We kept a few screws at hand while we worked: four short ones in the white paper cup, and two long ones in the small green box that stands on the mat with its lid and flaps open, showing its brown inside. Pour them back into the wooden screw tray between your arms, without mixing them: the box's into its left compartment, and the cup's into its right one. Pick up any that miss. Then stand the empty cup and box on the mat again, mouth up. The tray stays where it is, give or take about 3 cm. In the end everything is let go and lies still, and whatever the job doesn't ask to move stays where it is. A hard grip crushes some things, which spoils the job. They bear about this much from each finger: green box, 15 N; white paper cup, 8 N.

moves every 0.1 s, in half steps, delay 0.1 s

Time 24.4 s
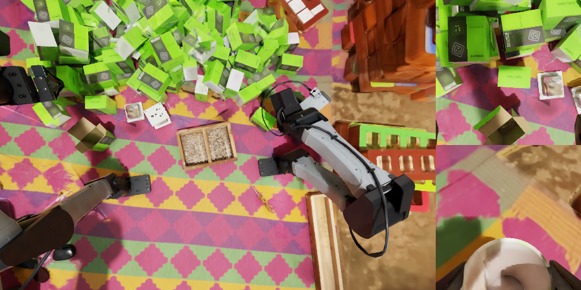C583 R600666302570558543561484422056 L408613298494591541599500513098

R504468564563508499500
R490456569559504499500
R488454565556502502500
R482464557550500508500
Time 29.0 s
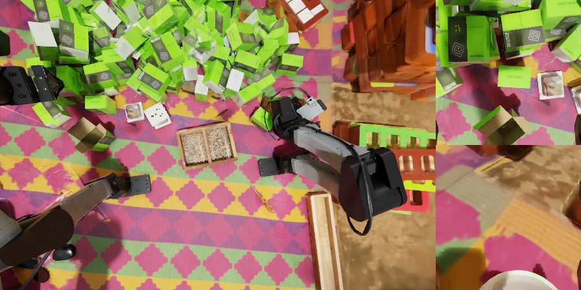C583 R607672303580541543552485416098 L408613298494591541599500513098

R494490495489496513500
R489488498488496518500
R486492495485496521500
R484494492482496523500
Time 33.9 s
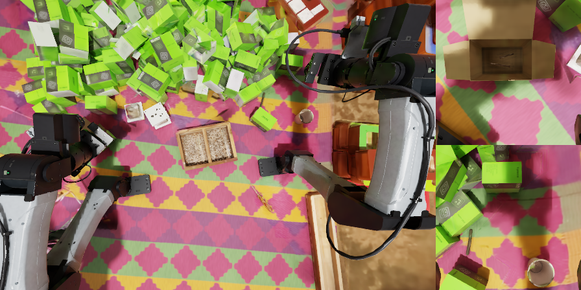C583 R585618317505588547600499492098 L418650266477594525569498573098

R486484518495468504500 L489516491497496507500
R487490512494472505500 L490504497499498506500
R489488515496476505500 L490502497499496506500
R490488517498478504500 L490502497499496506500
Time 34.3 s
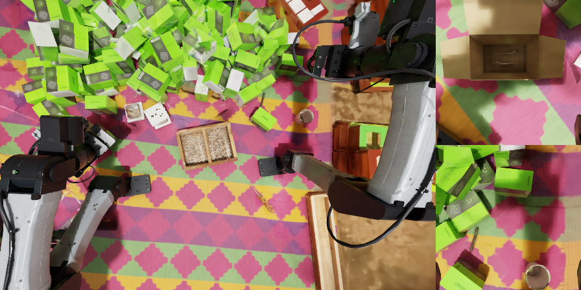C583 R584614320499588547600500503098 L418652266476594525569498573098

R489494513498480504500 L492502496499498506500
R492496513498484504500 L492502496
R496496515500488503500 L493502497
R498496518500492503500 L496500498
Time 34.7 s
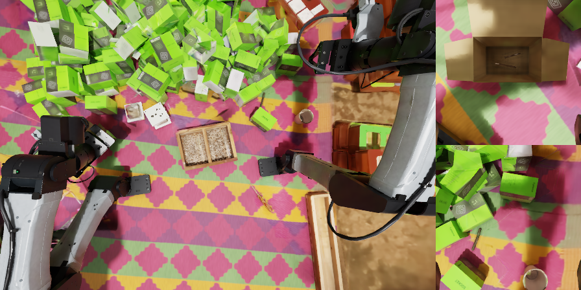C583 R584611321495588547600501509098 L417652265474593524568500573098

R499496516500492503500
R498502514500494503500
R497506510500494503500
R496508508500494503500
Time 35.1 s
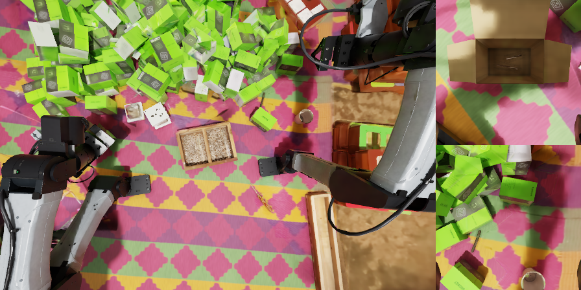C583 R584610322495588547600500509098 L417652265474593524568500573098

R496508508500494503500
R496508508500494503500
R496508508
R497508507
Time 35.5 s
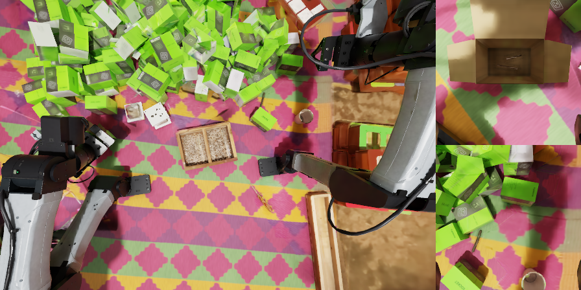C583 R584610322494588547599501511098 L417652265474593525568500573098

R499506506
R500504503
R500504503
hold
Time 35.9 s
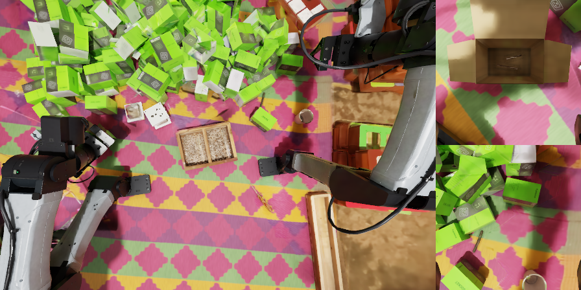C583 R583611323493588547599502512098 L417652265474593525568500573098

hold
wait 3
L502506506502500499500
L501512514504502499500
L500530517507502500500
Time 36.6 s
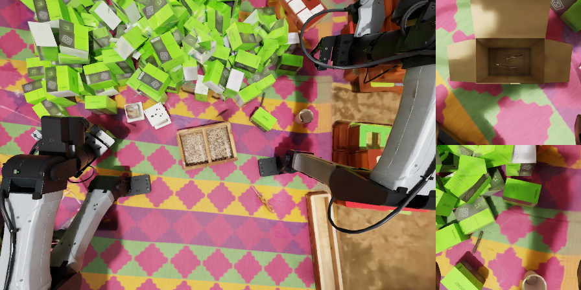C583 R583611323493588547599502512098 L417654265474593524568500573098

L501544522509502499500
L499554523510502500500
L498556524511502502500
L494554526514500505500
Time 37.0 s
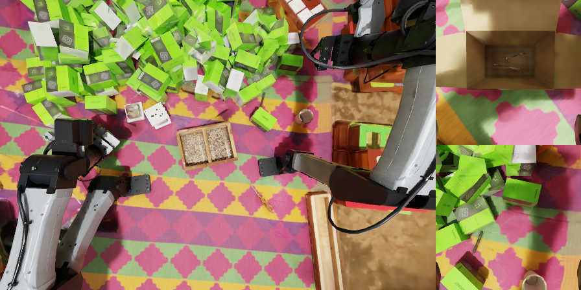C583 R583611323493588547599502512098 L417663265474593524568500573098

L493552527517500507500
L488546531522500514500
L483540532526498518500
L481530536529498523500
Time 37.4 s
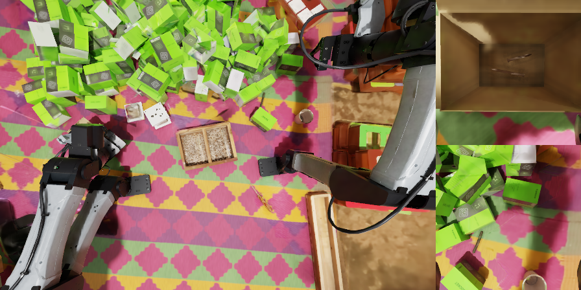C583 R583611323493588547599502512098 L416673266470591528568501573098

L479522535532496527500
L477510539536496529500
L475500540538496529500
L475494538536496526500
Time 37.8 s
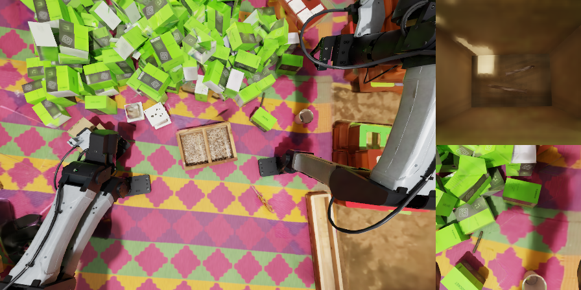C583 R583611323493588547599502512098 L414679268459583538570502571098

L477494534532496524500
L483494525523498518500
L488494518517498513500
L492490516513498508474
